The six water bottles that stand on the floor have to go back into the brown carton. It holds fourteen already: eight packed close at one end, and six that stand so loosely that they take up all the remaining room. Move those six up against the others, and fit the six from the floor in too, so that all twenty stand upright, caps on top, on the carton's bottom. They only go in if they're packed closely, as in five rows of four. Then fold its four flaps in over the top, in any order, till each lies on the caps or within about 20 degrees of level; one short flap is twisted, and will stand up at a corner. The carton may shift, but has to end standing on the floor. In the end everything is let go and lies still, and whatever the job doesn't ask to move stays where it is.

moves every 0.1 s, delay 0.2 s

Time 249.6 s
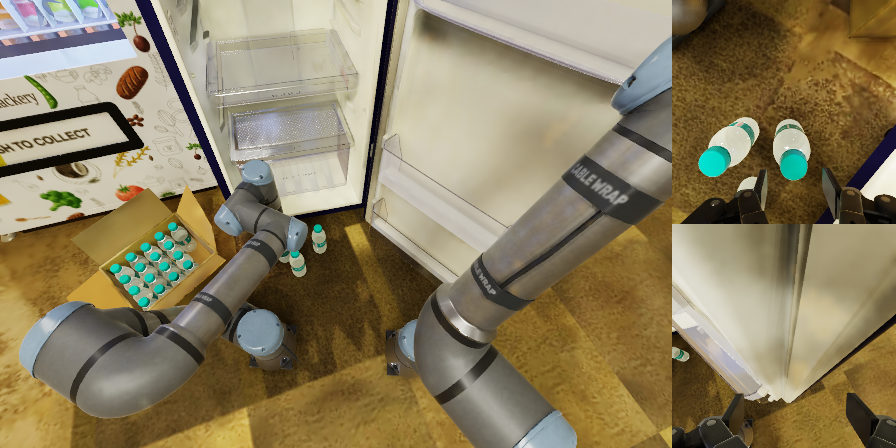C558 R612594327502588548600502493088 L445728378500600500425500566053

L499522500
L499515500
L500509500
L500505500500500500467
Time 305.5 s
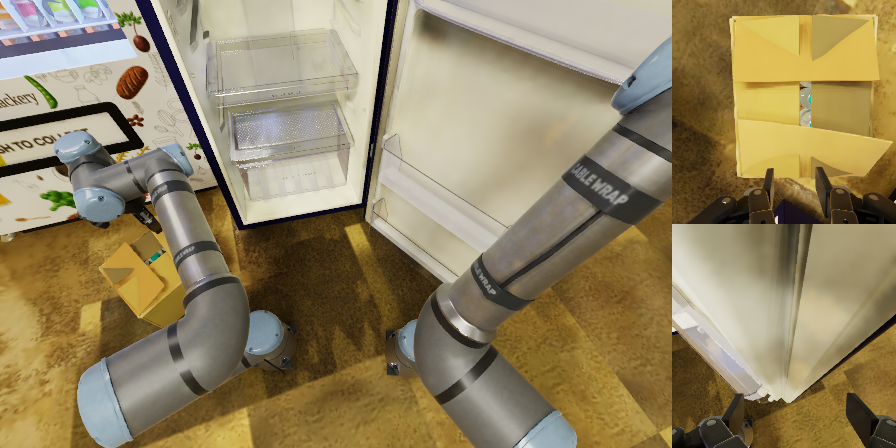C558 R612594327502588548600502493088 L363690365500600500425500566047

L499492501500500500518
L500495500500500500508
L500497500500500500507
L500497500
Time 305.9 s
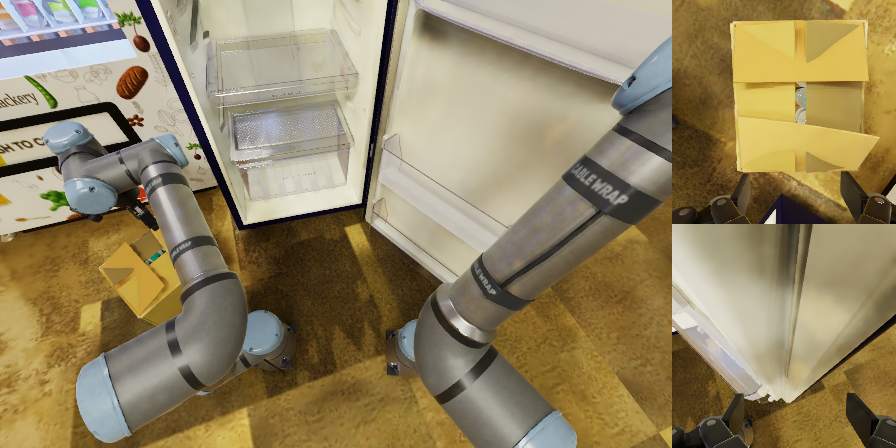C558 R612594327502588548600502493088 L362686365500600500425500566084

hold
hold
hold
hold
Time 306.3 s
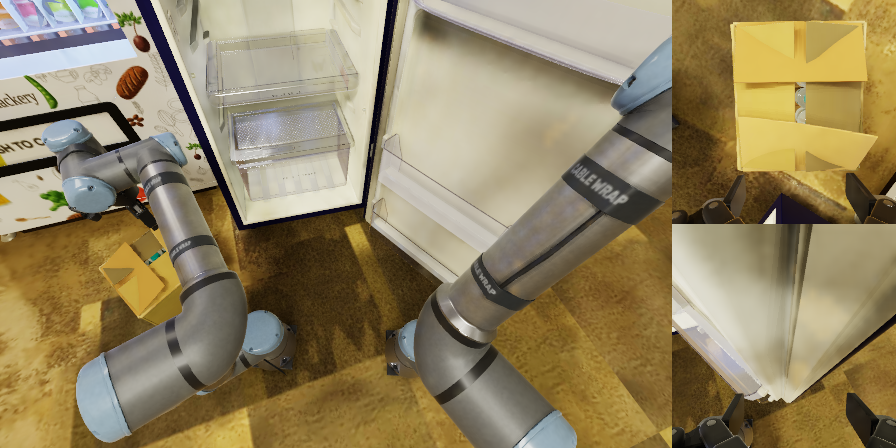C558 R612594327502588548600502493088 L362685365500600500425500566088

hold
hold
hold
hold
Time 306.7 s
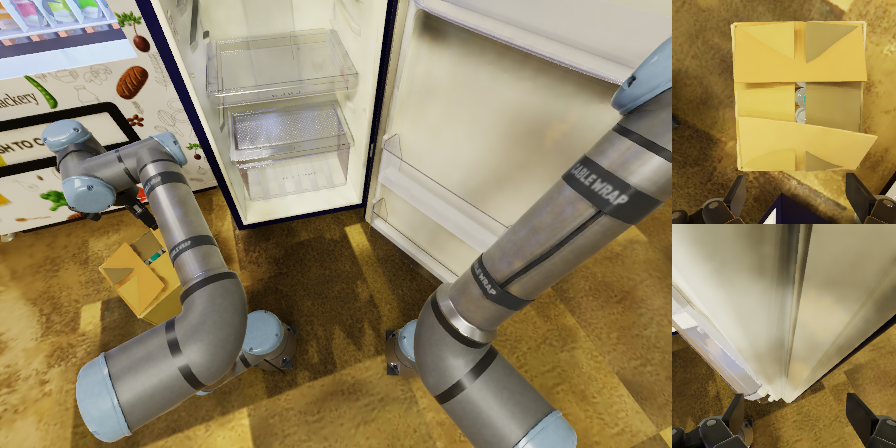C558 R612594327502588548600502493088 L362685365500600500425500566088

hold
hold
hold
hold
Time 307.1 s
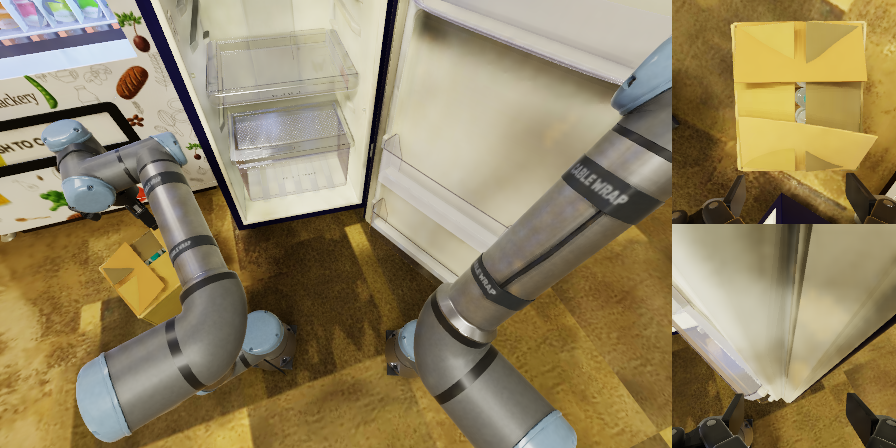C558 R612594327502588548600502493088 L362685365500600500425500566088

hold
hold
hold
hold
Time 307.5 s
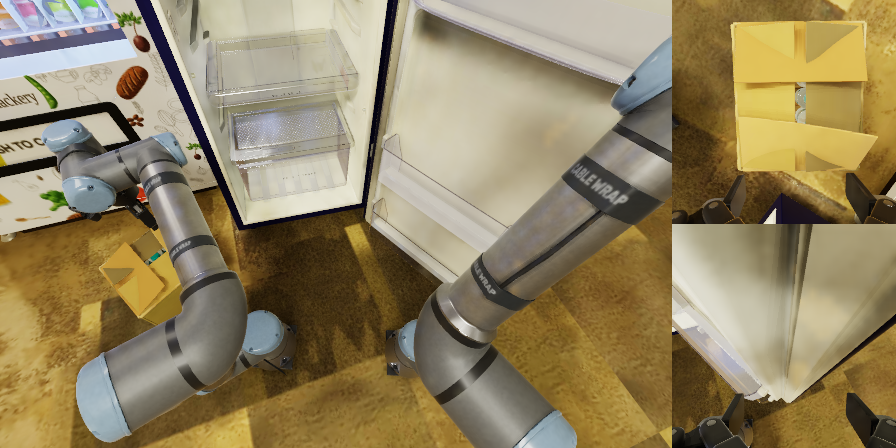C558 R612594327502588548600502493088 L362685365500600500425500566088

done
